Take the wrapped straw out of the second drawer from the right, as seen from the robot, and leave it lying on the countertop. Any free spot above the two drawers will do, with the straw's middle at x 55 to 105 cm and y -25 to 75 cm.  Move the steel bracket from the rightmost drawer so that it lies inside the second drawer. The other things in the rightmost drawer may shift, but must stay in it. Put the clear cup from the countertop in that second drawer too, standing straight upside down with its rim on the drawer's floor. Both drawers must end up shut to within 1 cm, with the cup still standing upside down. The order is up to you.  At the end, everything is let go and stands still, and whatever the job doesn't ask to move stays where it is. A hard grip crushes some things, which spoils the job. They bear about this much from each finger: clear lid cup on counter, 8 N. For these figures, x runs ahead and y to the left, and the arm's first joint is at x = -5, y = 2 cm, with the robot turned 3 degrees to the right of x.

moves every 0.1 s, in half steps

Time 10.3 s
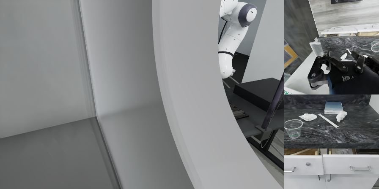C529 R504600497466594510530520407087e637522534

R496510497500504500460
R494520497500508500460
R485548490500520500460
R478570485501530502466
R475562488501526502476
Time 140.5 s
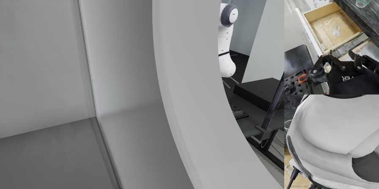C529 R547676472490581443401498514070e604522521

R507486571496496500500
R508486573494496501500
R508486578496494500500
R507486589496494500500
R505486572
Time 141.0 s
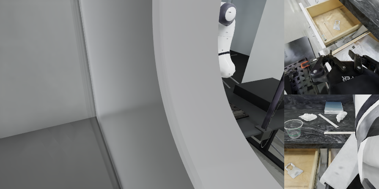C529 R548676487492581442401499512070e607521528

R506486574
R506486579
R507488589
R503488573
R504488575496498502500
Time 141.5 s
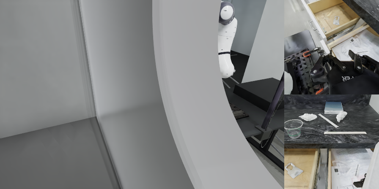C529 R550676502492581441401499512070e610521534

R504488580496496502500
R506490590496494502500
R503490576
R502490579
R503490585
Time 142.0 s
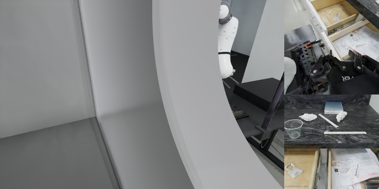C529 R552676515494580440400499510070e612521538

R502492597498496501500
R497490579
R497492583
R501496590
R506498604
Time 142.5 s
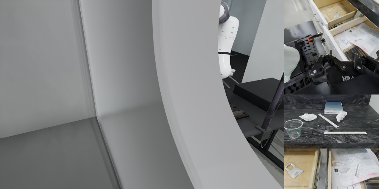C529 R554674529493579439400498510070e613521542

R503500585
R509508588
R515512594502496495500
R517516595502494495500
R516528592502496495500
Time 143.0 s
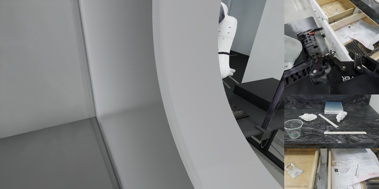C529 R555675540491578438401497510070e611521543

R514538581502496495500
R512544569503494494500
R508546553503496494500
R501546540502496495500
R499542532502496495500
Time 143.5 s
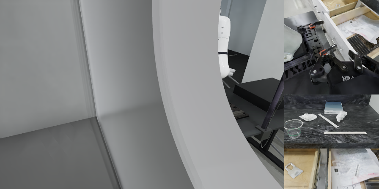C529 R558681549492579439400497510070e599524544

R496536527502496495500
R495532523
R494526522
R494526519
R494526519
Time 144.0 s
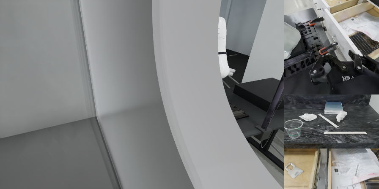C529 R558685550493579439400498509070e591526544

R494524519
R494520519
R493514517
R493510517
R492508515
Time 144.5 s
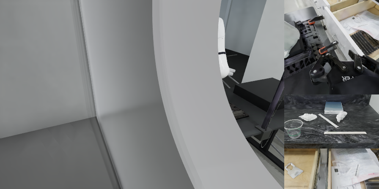C529 R558687550494579439400499508070e588528543

R492508515
R494508515
R499506510
R500504504
hold
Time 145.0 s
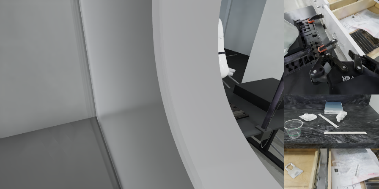C529 R557688552495579439400500508070e586529544

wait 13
R496498497
R494498497
R483498489500502500500
R471500484
R447502470496512500500
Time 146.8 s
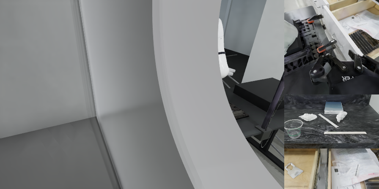C529 R555687551494579439400499508070e586529544

R423504460495520498500
R411508453493528499500
R401512447490532499500
R401514447490534499500
R402518446490534499500
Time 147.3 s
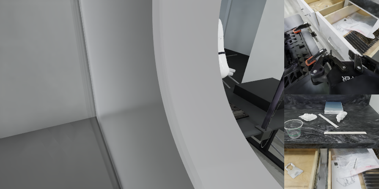C529 R542687543481575437403497525070e584530541

R403520443488536499500
R408522443488536499500
R409524440488536499500
R411526437488538499500
R417526438490536499500
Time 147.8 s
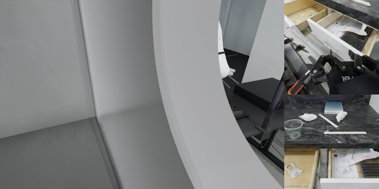C529 R526687534464570438412496547070e579532538

R417528436490536499500
R416530434490536499500
R421530438492534498500
R421532438494530497500
R417534440493526495500
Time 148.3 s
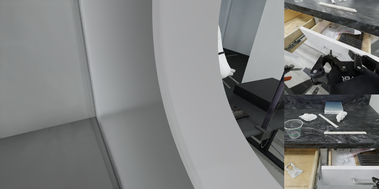C529 R511687524448564443424497565070e575534533

R430534451494520494500
R432534455499514494500
R432534459501510493500
R435534465502508492500
R438534465502506492500
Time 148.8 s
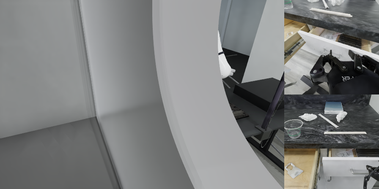C529 R499687517443562445429498571070e572536529

R441536466502504492500
R443536467504504491500
R444536469504502491500
R441536466504504491500e462534480
R438536465502504492500
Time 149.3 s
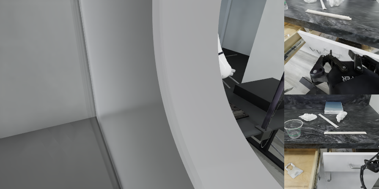C529 R492687514444563446429498571070e570538527

R438536465502504492500
R447532470501502493500
R462530475502502495500
R485512490500502496500
R509496504498504496500
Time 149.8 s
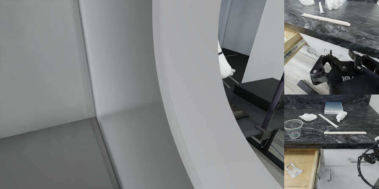C529 R484686510443561445429498570070e568539527

R532472496495498498500
R549446485489492501500
R560436456488486502500
R561432437487482505500
R565442424488478502500
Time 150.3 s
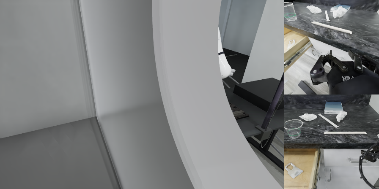C529 R489676506445556438424497565070e574535528

R567456414488476499500
R567466409488474499500
R565470406490474499500
R554480428492480498500
R551480427494482497500
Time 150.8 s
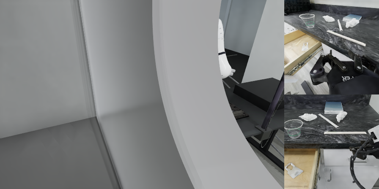C529 R496668491454550427415498552070e581530528

R552478424494480497500
R556476415492478498500
R549482430494482497500
R547482427494486497500
R547482422494488497500
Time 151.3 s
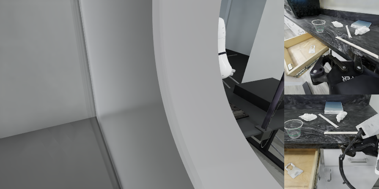C529 R502662478462546420409497541070e585528526

R547480411492488498500
R540486426494492497500
R534486425493498495500
R532486421491502496500
R534486411491504496500
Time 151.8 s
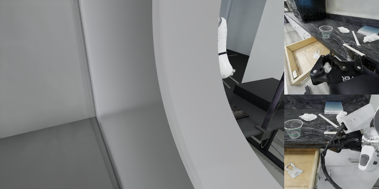C529 R507657463466541415407497536070e588527523

R531492426494504497500
R531492426495502498500
R530492425495504498500
R530492420
R529496432497502499500
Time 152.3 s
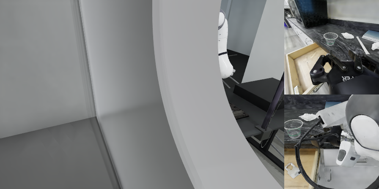C529 R510653450466536413407499536070e590527520

R527500440
R521504450502504499500
R516506455
R514510458504504498500
R513512466
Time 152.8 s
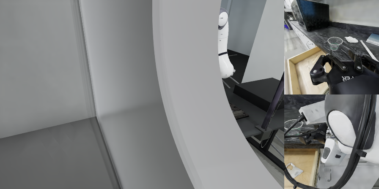C529 R514649439466532411407499536070e592526518

R509514470504504498500
R507516476505504497500
R505516477505504497500
R505516477505504497500
R507518476505504497500
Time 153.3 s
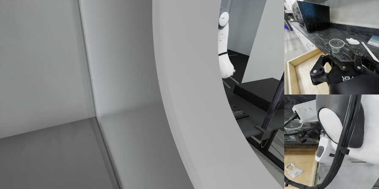C529 R514648435466530411407499536070e593526517

R507520480505504497500
R506522485507504496500
R504524491507504496500
R502524492507504496500
R503524494507504496500
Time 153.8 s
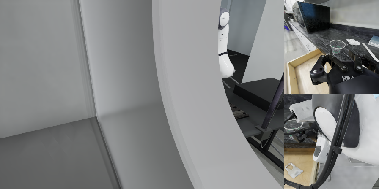C529 R515647434466529411407499536070e593526517

R503524494507504496500
R503522494507502496500
R502518495
R498512496
R496510497
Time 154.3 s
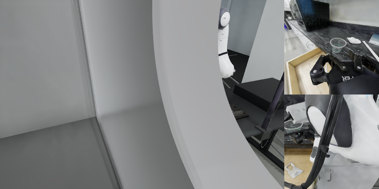C529 R515650433465533412407499537070e593526516

R496506500
R497504499
hold
hold
hold
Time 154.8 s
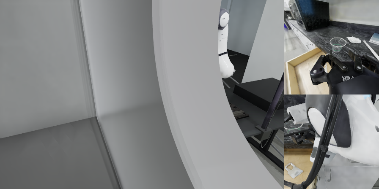C529 R515651433465533412407499537070e592527515

hold
R498502496498500501517
R497506490498500501517
R489518476500500500514
R486528462500500500505
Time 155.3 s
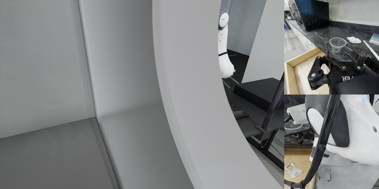C529 R514651431464533413407499537087e590528514

R480540447
R476552435
R473552433
R472548436
R477536453
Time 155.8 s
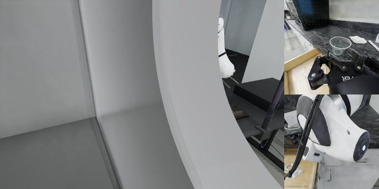C529 R511658421465533412407499537087e582533508

R478524460
R480516463
R484510470
R487506471
R488502474
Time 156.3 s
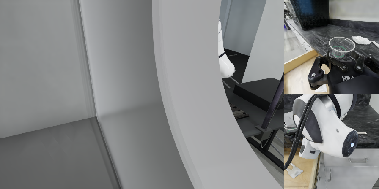C529 R508661415465533412407500537087e579537505

R488500477
R490500482
R491498484
R491498484
R494496485
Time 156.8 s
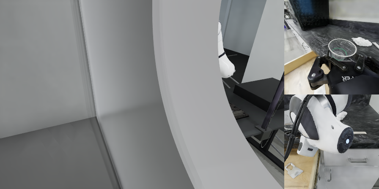C529 R506660412465533412407499537087e578537504

R495496487
R497498490
R497500495
R498500496
hold
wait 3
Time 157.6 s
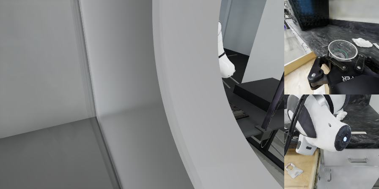C529 R506659410465533413407499537087e578538503

hold
R500500500499500498490
R500500500499500498490
R500500500499500498492
hold
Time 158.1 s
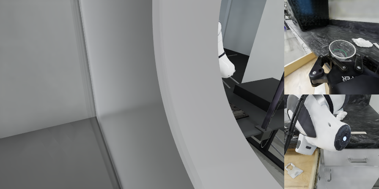C529 R506659410465533413407500537077e578538503

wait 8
R501500502
R501498502
R501484502
R503470501
R504440500
R509410500
R515376499
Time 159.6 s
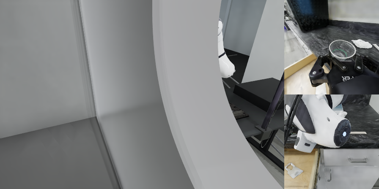C529 R505655409465534413407501538077e581536505

R522354502
R523384505
R525422512
R524460514
R519484515
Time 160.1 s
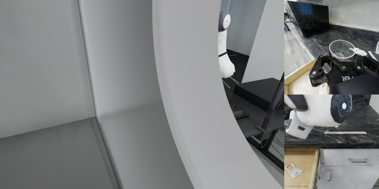C529 R507639408464533413407500538077e590529509

R516492512
R511488508
R506486503
R504486503
R500490500
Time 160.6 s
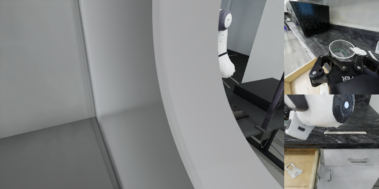C529 R508638410465534413407500537077e592528510

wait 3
R499504498
R501504497500498504500
R503502496502496508500
R509500495505490518500
R512498493508484527500
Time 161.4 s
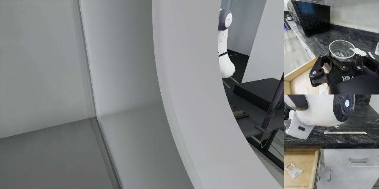C529 R509638409466534412406496535077e593528510

R519496492512480539500
R522494490513476545500
R525490491515474549500
R525488491514474551500
R526486493514474551500
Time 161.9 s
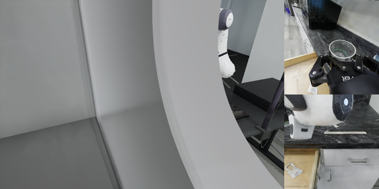C529 R513638407470534411407469519077e594527510

R526488493514472551500
R527488495514472551500
R524488494514472551500
R526488493514472551500
R528490494514472551500
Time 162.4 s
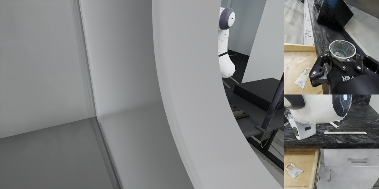C529 R518636406476535410418442499077e596527511

R530492493512472552500
R532494492511472553500
R534496491511472553500
R535498490509472554500
R537498489508472553500
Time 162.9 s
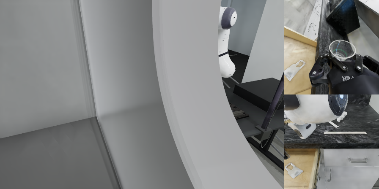C529 R525636404480536409441421481077e598526511

R538498491508470553500
R538498491508470553500
R537496489508470553500
R537496489508472553500
R537496489506472553500
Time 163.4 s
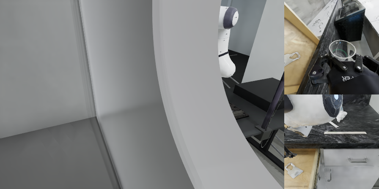C529 R532637401486537408471410468077e599525511

R537498489506470553500
R537502489506470553500
R537506489504470554500
R538508486503470555500
R538512486502470554500
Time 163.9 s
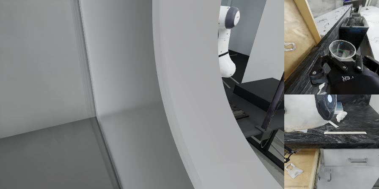C529 R539639399491538408507408461077e601525510

R538514486502470554500
R537516484502470554500
R537518484502470554500
R536522483502470554500
R535524481502468554500
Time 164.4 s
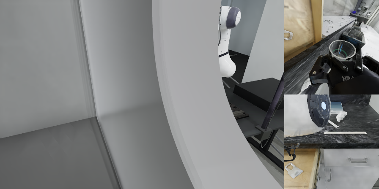C529 R547641398496538408541416463077e601525509

R535526481499468553500
R534528479499468553500
R530536479499470553500
R525542479499470553500
R520552478497468554500
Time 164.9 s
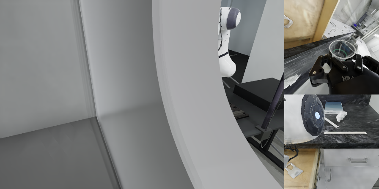C529 R553646396501539408570434473077e600527507

R514558476495468553500
R509566475495468553500
R504570473493470554500
R497572470493470554500
R496572468493470554500
